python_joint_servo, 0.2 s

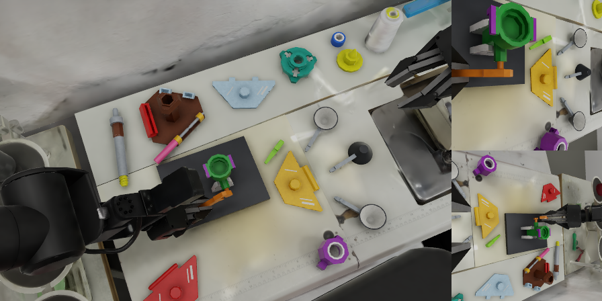R joints -10 -113 38 -115 -57 -15 52, 317 -322 246, 6 70 -71, 100 -8 0, 35. L joints 75 148 29 -114 66 -4 -3, 314 25 59, -1 -65 -76, -100 4 -2, 8. Camera 148 47 799, 32 -14 -94, -39 -92 0
right.servo_j([-0.172, -1.967, 0.655, -2.005, -0.986, -0.258, 0.909])
right.gripper.move(0.035)
left.servo_j([1.307, 2.586, 0.510, -1.993, 1.153, -0.063, -0.048])
left.gripper.move(0.008)

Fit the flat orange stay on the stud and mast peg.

right.gripper.move(0.036)
left.servo_j([1.307, 2.588, 0.514, -1.984, 1.157, -0.061, -0.052])
left.gripper.move(0.000)
